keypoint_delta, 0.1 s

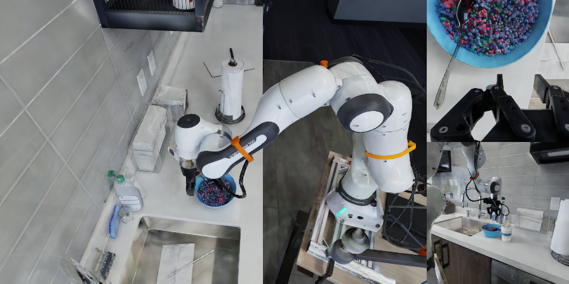R -85 872 512, -3 100 -8, -1 -8 -100, 46. Camera 1157, 0 76 65, 100 0 0

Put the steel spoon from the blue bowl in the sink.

R504485539502501485487496495
